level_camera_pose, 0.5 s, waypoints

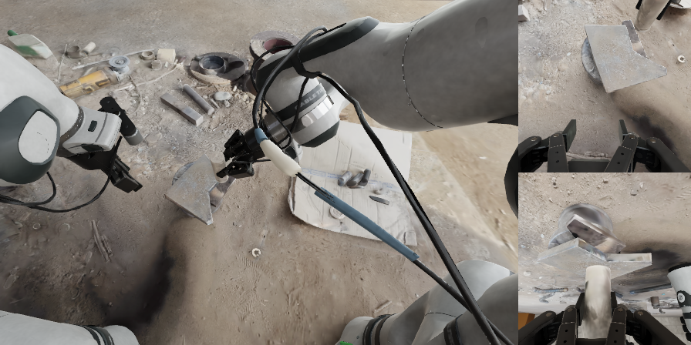R -73 559 410, -74 66 -14, 20 1 -98, 37. L -279 531 350, 18 97 16, 64 0 -76, 62. Camera 769, 4 81 58, 100 -5 0
R482640352426566486520501402037 L430633337518597516564500424062

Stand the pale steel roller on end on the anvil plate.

R469641352420558485518500402000
